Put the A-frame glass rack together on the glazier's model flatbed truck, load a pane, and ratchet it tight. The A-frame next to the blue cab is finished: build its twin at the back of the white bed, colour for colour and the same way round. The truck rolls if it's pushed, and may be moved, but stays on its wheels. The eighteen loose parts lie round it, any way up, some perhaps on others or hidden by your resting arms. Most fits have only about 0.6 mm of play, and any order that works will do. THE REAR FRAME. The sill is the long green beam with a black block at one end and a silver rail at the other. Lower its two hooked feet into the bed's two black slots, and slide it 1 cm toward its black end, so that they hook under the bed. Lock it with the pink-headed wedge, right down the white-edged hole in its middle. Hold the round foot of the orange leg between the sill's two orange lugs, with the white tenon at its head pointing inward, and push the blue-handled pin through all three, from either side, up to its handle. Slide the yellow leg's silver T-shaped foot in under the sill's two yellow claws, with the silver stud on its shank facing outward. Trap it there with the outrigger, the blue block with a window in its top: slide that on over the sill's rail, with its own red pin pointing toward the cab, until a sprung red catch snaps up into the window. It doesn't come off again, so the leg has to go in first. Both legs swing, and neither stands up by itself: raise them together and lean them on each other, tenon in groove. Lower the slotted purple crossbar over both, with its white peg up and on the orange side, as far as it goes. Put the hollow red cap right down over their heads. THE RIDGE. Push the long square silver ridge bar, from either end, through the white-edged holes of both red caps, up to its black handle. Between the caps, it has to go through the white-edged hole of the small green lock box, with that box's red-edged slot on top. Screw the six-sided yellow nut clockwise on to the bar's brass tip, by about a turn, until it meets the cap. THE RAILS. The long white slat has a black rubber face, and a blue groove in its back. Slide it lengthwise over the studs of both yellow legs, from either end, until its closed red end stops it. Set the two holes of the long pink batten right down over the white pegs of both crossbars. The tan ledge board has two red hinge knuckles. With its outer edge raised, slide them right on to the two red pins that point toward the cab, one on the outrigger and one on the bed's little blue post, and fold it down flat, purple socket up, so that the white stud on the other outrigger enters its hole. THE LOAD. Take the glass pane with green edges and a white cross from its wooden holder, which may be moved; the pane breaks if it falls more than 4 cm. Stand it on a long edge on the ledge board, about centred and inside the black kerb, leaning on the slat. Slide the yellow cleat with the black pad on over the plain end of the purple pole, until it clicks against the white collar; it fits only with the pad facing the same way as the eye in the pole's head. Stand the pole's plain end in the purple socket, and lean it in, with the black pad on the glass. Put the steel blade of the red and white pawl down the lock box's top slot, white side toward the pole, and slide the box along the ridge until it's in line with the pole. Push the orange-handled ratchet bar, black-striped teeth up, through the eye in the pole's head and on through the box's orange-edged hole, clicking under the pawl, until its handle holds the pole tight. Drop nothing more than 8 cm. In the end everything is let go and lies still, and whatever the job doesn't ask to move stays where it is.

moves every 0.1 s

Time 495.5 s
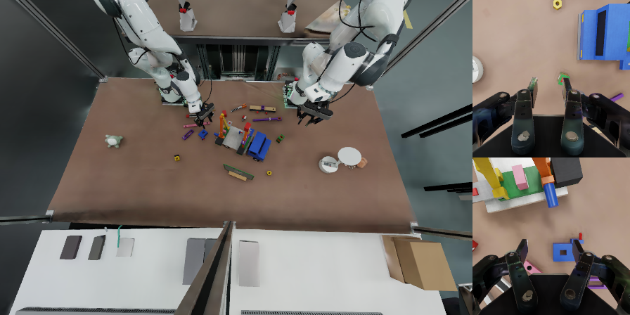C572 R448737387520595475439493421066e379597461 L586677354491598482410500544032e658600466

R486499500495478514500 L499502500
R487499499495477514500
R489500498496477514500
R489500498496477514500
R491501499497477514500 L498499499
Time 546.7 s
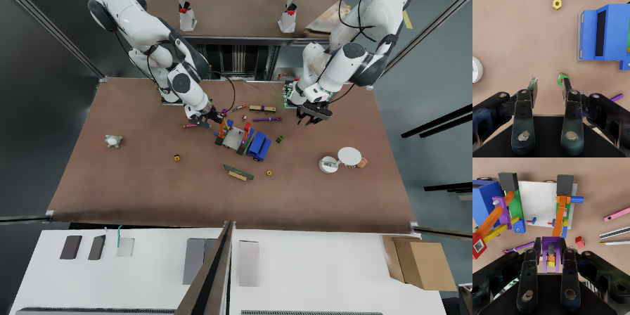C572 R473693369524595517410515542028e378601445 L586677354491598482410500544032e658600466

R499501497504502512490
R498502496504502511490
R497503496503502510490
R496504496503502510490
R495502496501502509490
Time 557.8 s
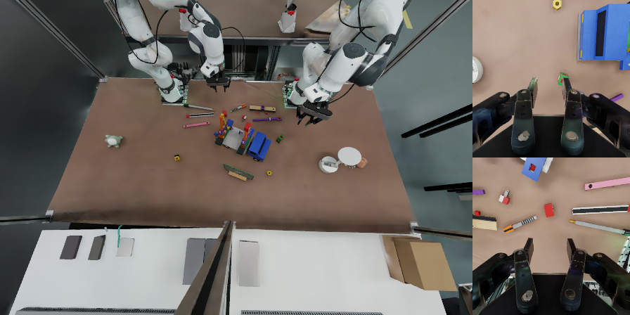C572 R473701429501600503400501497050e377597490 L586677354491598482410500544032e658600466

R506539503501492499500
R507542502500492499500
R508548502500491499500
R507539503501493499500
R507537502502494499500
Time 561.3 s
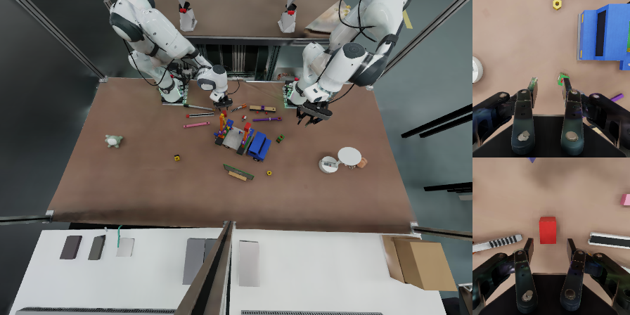C572 R474752431500600499402499479050e391604443 L586677354491598482410500544032e658600466

R504503502
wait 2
R499498499
R498498499
R498498499
R498498499
R498498499
R498498499
R498498499
R498498499
R498498499
R498498499
R498498499
R498498499
R498498499
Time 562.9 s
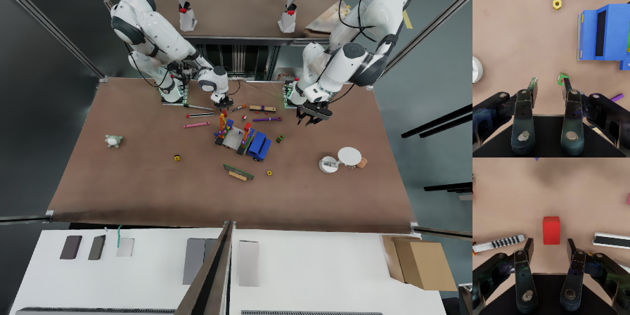C572 R475753431500600501402500479050e391606441 L586677354491598482410500544032e658600466

R498498499
R498499500
R498500501
R497500502
R498501502
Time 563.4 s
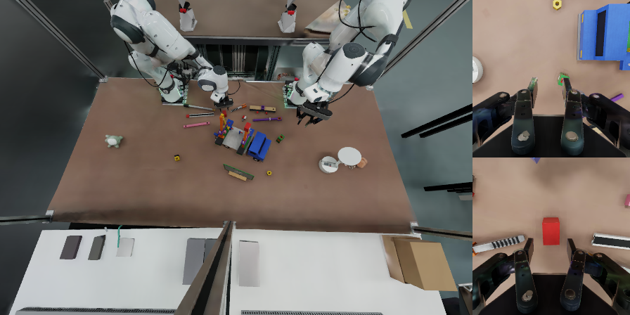C572 R475752431500600500402500479050e391605441 L586677354491598482410500544032e658600466

R498500501
R499500501
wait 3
R501506500
R501511500
R501514500
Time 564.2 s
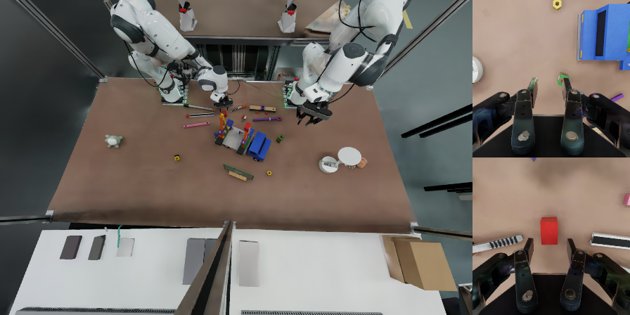C572 R474753431500600499402499479050e391605442 L586677354491598482410500544032e658600466

R502517501
R503518501
R504517502
R505518503504500499500
R505519503504500499500
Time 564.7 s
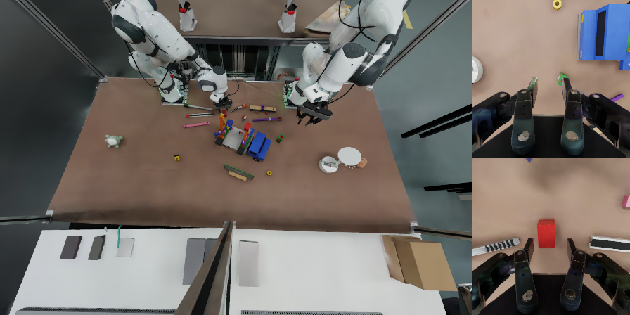C572 R473755430499600497402499479050e392606442 L586677354491598482410500544032e658600466

R505520504504500499500
R505520504504500500500
R506518504504500500500
R506516504504500500500
R507514503504500499500
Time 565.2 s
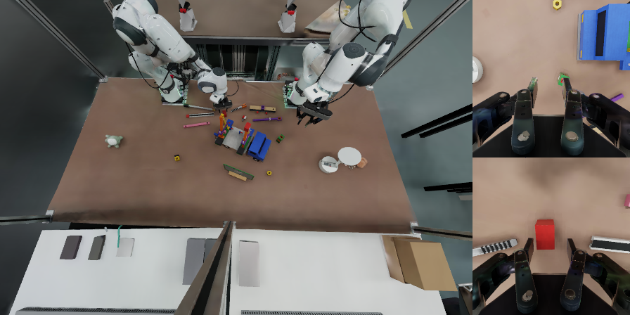C572 R473757431499600497402499479050e393606440 L586677354491598482410500544032e658600466

R508513502503500499500
R507513502503500499500
R507513502503500499500
R506512503504500500500
R506510502503500500500
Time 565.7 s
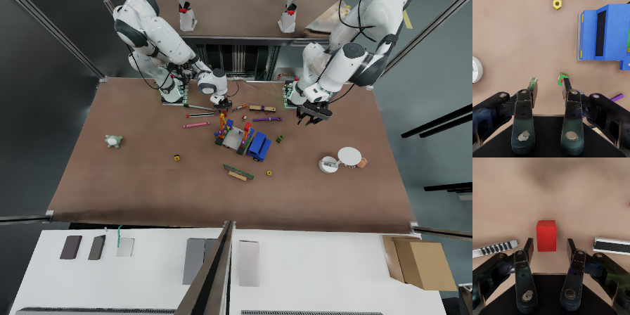C572 R473758431500600498402500479050e394607439 L586677354491598482410500544032e658600466

R506507502
R504503501
hold
R499498499
R498497499
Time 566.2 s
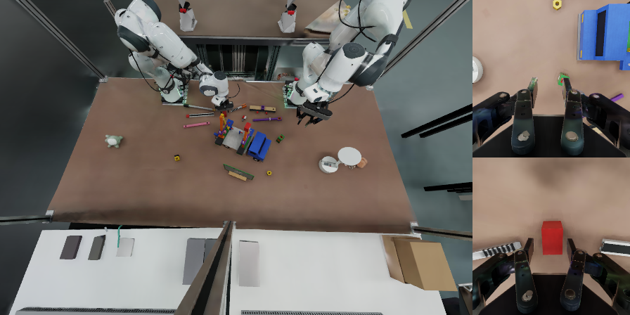C572 R475761432500600501402501479050e396610436 L586677354491598482410500544032e658600466

R497497499
R497497499
R497497498
R497497498
R497497498499500500460
R497497498499500500460
R497497498499500500460
R497497498499500501468
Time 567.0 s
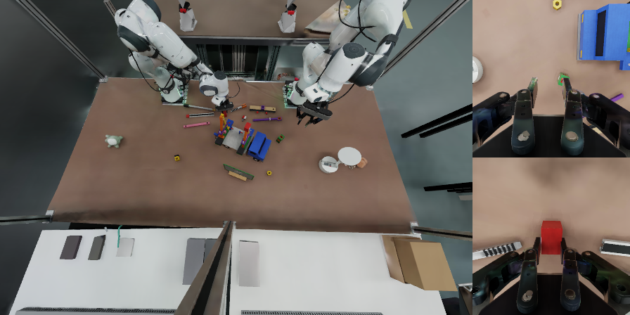C572 R475760432501600500402501479028e396610436 L586677354491598482410500544032e658600466

R497497499499500501472
R497498500500500501472
R497499501500500501472
R497500502
R497500502
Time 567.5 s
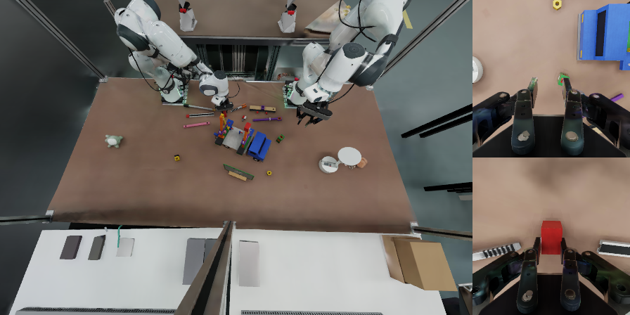C572 R475760431500600500402500479028e395609436 L586677354491598482410500544032e658600466

R498500502
R499500502
hold
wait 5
R500488500
R500477500
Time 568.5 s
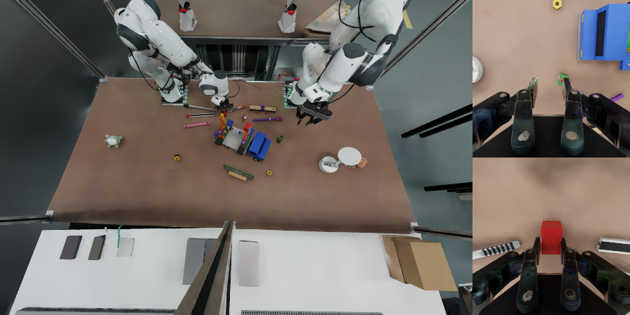C572 R475759432499600501402500480028e395608438 L586677354491598482410500544032e658600466

R500459496499501498490
R498446492497502497490
R495446488495504496490
R493452485493505496490
R492458484493505496490
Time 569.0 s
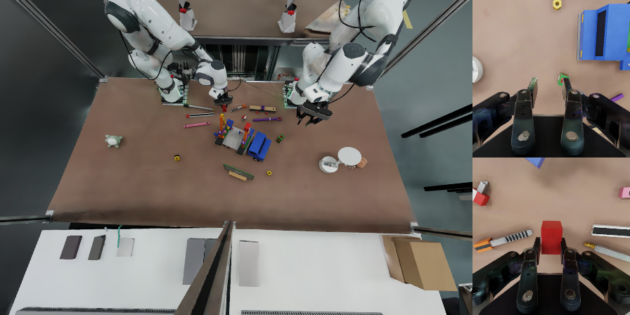C572 R476742431504600500401504487028e387600452 L586677354491598482410500544032e658600466

R494462485493505496490
R497462484494505496490
R499461483494505495490
R501459483494505495490
R502458485494505495490
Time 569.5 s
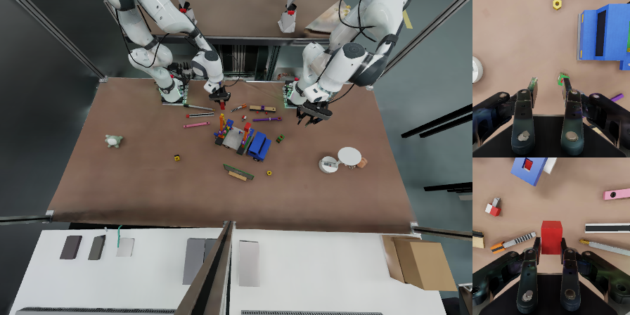C572 R474730427508600495400508496028e382597474 L586677354491598482410500544032e658600466

R503447482494508493490
R504436478493510491490
R504428470493511489490
R504424465493511488490
R504426460494511488490
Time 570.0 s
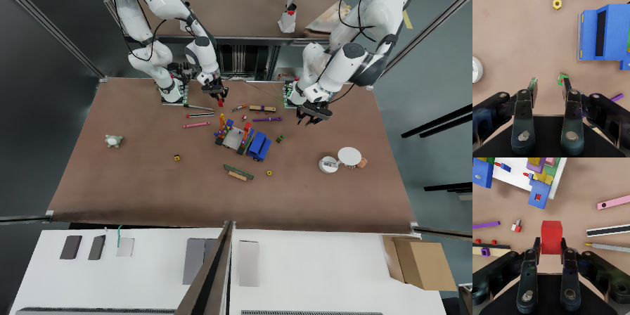C572 R473710418517597485403519512028e376598492 L586677354491598482410500544032e658600466

R505429457496511487490
R507433454497511487490
R508436451499511487490
R508441448499511487490
R507445445500512487490
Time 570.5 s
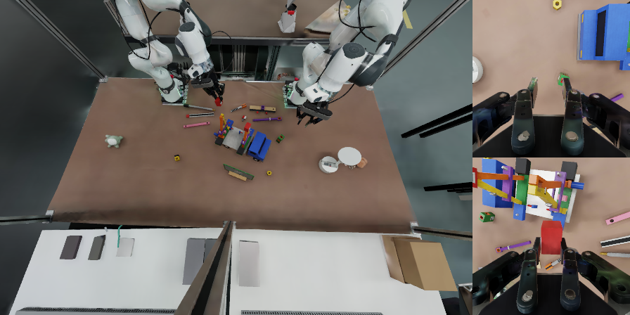C572 R473688401529593475410535525028e372599499 L586677354491598482410500544032e658600466

R507461448501511489490
R507474454501509490490
R509486462501507492490
R511493472502504494490
R513501478502502495490
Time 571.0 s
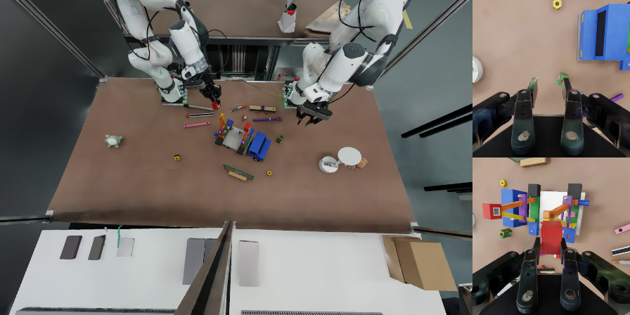C572 R471680390533590471415542533028e374599497 L586677354491598482410500544032e658600466

R515506481503501495490
R515509482503501495490
R514510483503501496490
R512508484502501496490
R511508486502501497490
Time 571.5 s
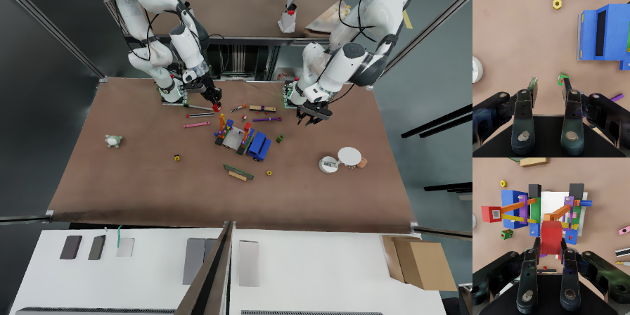C572 R472683388534590471416543534028e374598494 L586677354491598482410500544032e658600466

R511509487501501497490
R510510488501501497490
R510511488501501497490
R510508489501501497490
R511505489502500497490
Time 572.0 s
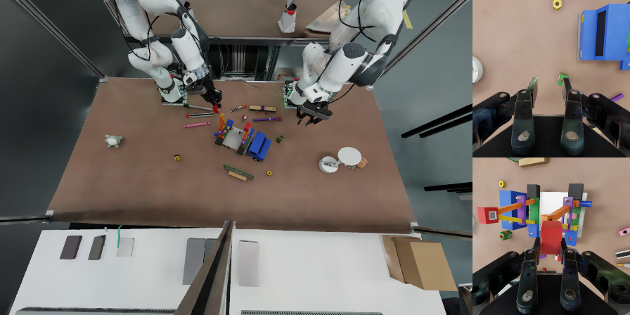C572 R472685388534589471416543534028e375598493 L586677354491598482410500544032e658600466

R511503489502500497490
R511502489502500497490
R511502489502500497490
R511501489502500497490
R511502490502500497490
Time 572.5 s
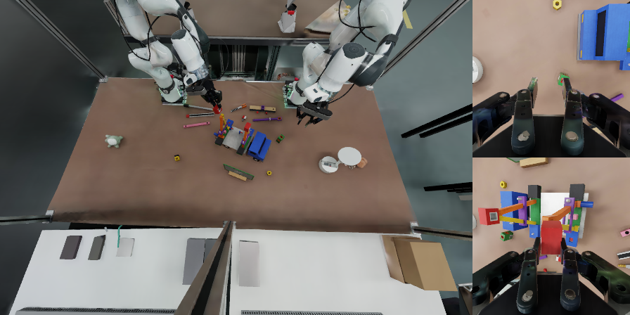C572 R472686387535589471417544534028e375598492 L586677354491598482410500544032e658600466

R509501492
R507501494
R504500496
R501499499
hold
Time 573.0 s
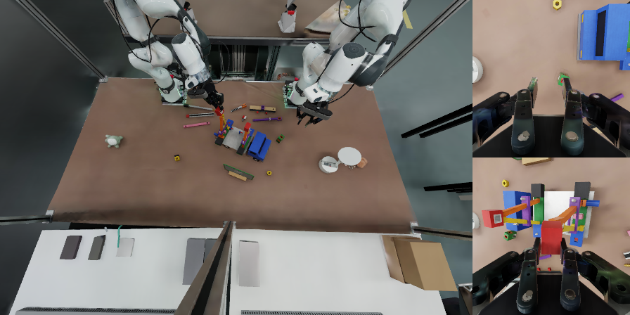C572 R475686384537589473418545536028e376596487 L586677354491598482410500544032e658600466

R498499502
R498499503
R497499502
R497499503
R497499503
R497499502
R497499502
R497499502
R497499502
R497499502
R497500502
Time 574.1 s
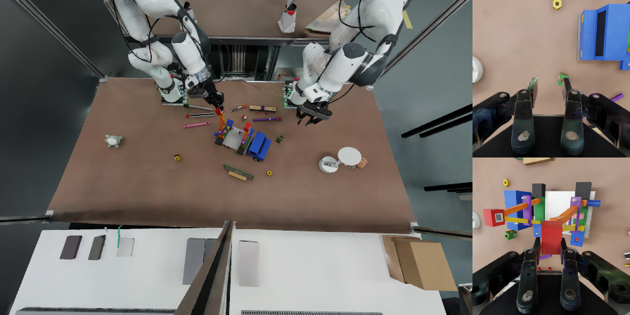C572 R476686385538589473418545535028e375596487 L586677354491598482410500544032e658600466

R496501501
R496502501
R497503501
R498502500
hold
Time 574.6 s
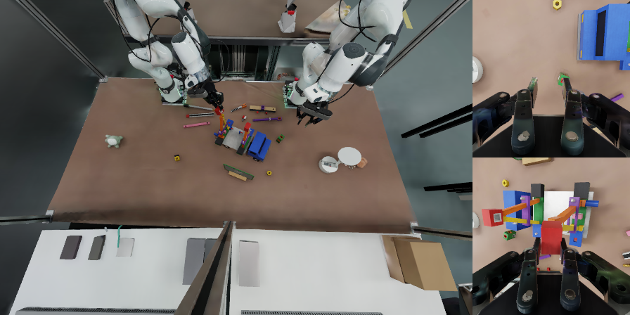C572 R475686385537589473418545535028e375597488 L586677354491598482410500544032e658600466

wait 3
R500502500
R500504499
R501506499
R501507499
R502507498
R504508498500499499490
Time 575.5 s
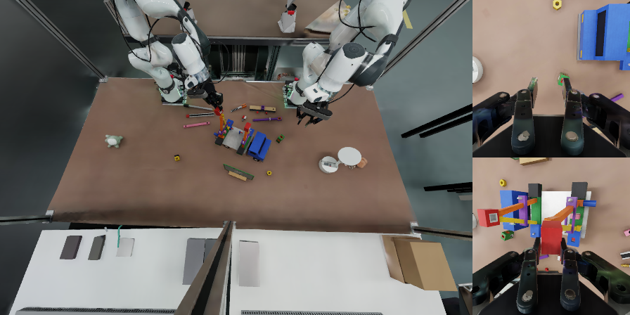C572 R474688385536589473417544535028e375597488 L586677354491598482410500544032e658600466

R504506497
R505505497
R506503496
R507503496
R507502496
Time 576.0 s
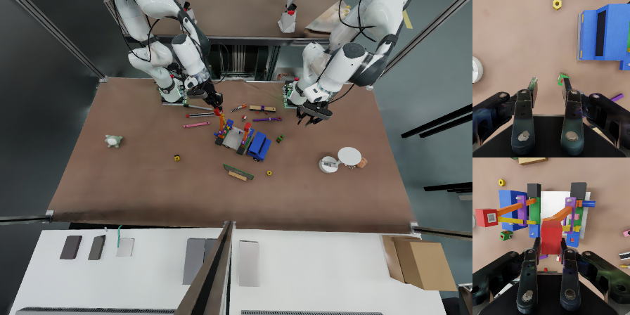C572 R474688385536589473417544534028e375597488 L586677354491598482410500544032e658600466

R506503497
R506504498
R506504499
R505503499
R504502500
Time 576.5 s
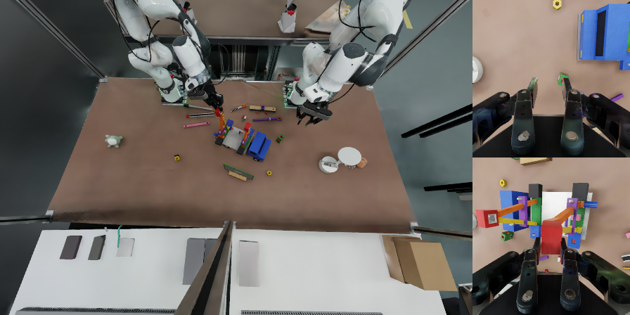C572 R474689385537589472417545534028e376596487 L586677354491598482410500544032e658600466

R503499500
R503497500
R502496500
R502496500
R502497500
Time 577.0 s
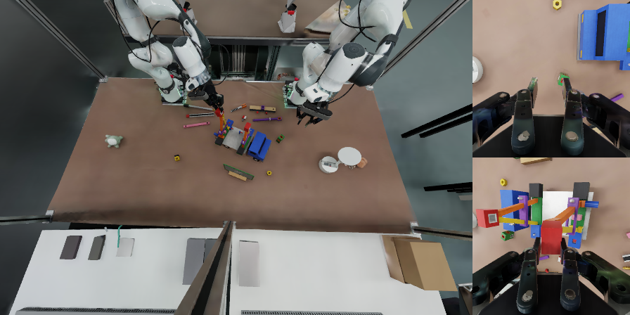C572 R475689385537589473417545534028e376596486 L586677354491598482410500544032e658600466

R501498500
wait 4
R499501500
R499501498
R499501496
R499501494
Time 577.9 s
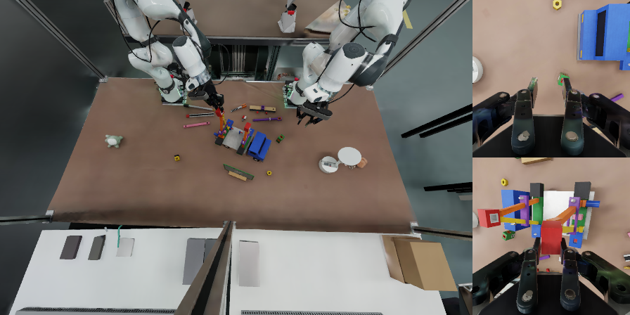C572 R475689384538589473418545534028e376596486 L586677354491598482410500544032e658600466

R500501493502500501490
R501500493504500501490
R501500492505500501490
R501500491505501501490
R501500491506501504490
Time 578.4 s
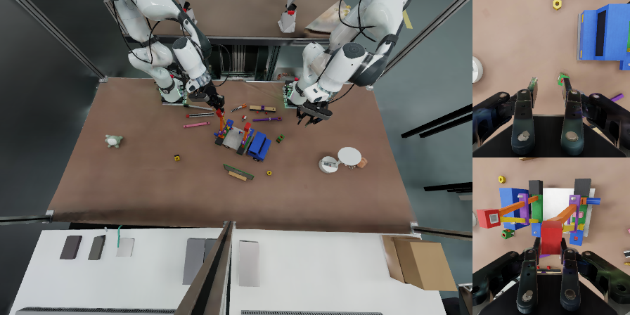C572 R476689384538590478418543536028e377596482 L586677354491598482410500544032e658600466

R501501492507501507490
R501501492507501510490
R502501492507502511490
R503501492507502511490
R503502492508502512490
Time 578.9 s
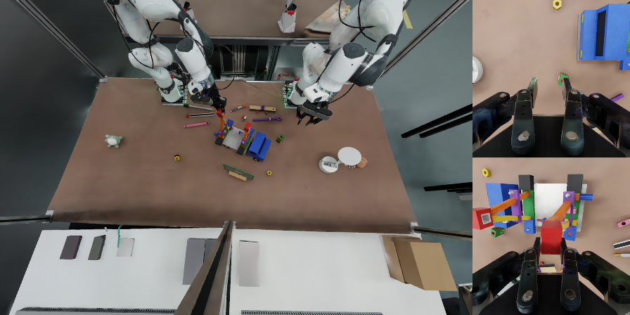C572 R477689383529595488413531539028e378596475 L586677354491598482410500544032e658600466

R502503492507503512490
R502503492505503512490
R502504493504503512490
R501505494504503512490
R501505494504503512490
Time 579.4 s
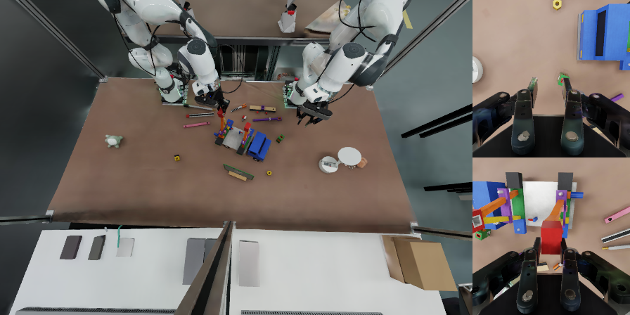C572 R478688383516599495410517540028e380596464 L586677354491598482410500544032e658600466

R501505494504503512490
R501507495503503511490
R501508495503503511490
R501510496502503510490
R501511497502502510490
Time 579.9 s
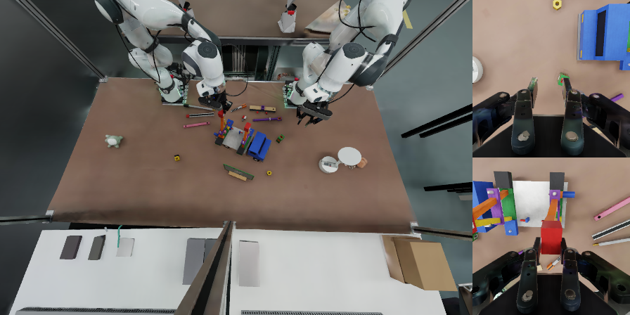C572 R479688382506600501409505541028e382598455 L586677354491598482410500544032e658600466

R500511497501502508490
R500511497500502506490
R499511497499503505490
R498512498498503504490
R497512498498503504490
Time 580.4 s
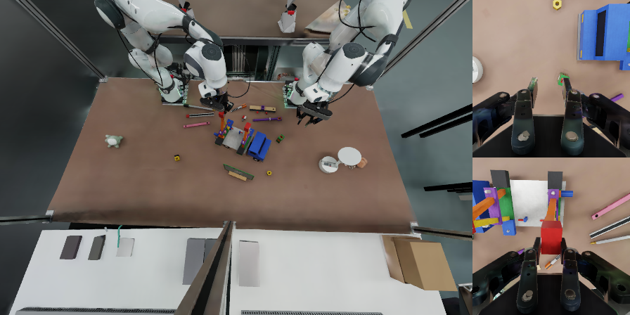C572 R480688382503600503409502541028e382599451 L586677354491598482410500544032e658600466

R497512499498502504490
R497512499498502504490
R497512499498502504490
R496511500498502504490
R495511502498502504490
R494510503498502504490
R493510505498502504490
R492510503498502504490
R491510501498502504490
R490510499498502504490
R490510497498502504490
R491510497498502504490
R493510496498502504490
R494510495498502504490
R495510495498502504490
R496510497498502504490
R497510498498502504490
R498510500498502504490
R499510502498502504490
R497510501498502504490
R494510499498503504490
R496512499498503504490
R497514498498503504490
R497514498498503504490
R497514498498502504490
R497514498498502504490
R497514498498502504490
R497514498498502504490
R497514498498502504490
R497514498498502504490
R497513498498502504490
R497505498498502504490
R497497498497502504490
R497489497497502504490
R498482497497502504490
R499483496496502503490
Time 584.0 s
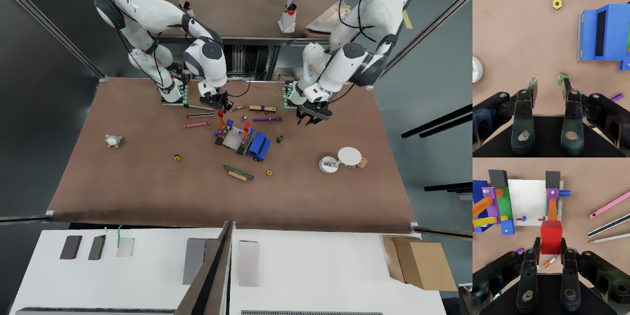C572 R479687382502600504409500541028e382599451 L586677354491598482410500544032e658600466

R499487496496502503490
R498493497496502503490
R497497498497502503490
R497498498497502503490
R497498498497502503490
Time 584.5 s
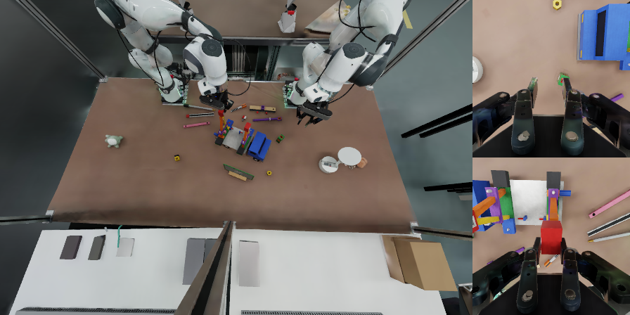C572 R479684382502600503409500541028e383599451 L586677354491598482410500544032e658600466

R498498497496502503490
R499498498497502502490
R499499499
hold
hold
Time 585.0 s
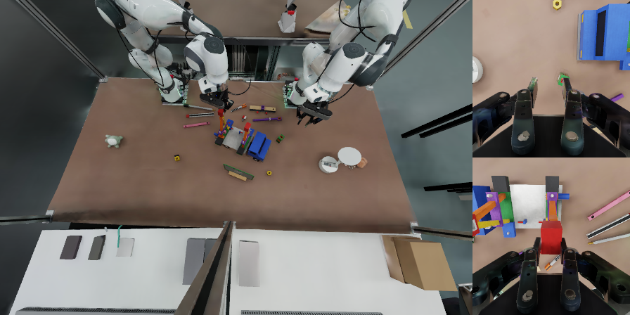C572 R479684382500600500410500543028e383599451 L586677354491598482410500544032e658600466

hold
R498499500498500498490
R497498501496500495490
R496497501494500492490
R494496504493500490490
R488497506492499490490
